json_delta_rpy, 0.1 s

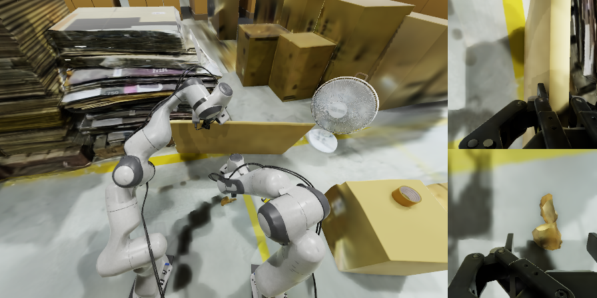R 441 -83 117, -2 -1 -100, -98 -18 2, 82. L 654 119 488, 33 38 -86, 91 10 40, 19. Camera -121 -48 1152, 67 4 -75, 9 -100 3

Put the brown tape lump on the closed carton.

{"right": {"position": {"x": -0.8, "y": 0.1, "z": -0.1}, "rotation": {"roll": 0.0, "pitch": -0.1, "yaw": 0.2}}, "left": {"grip": 0.00}}
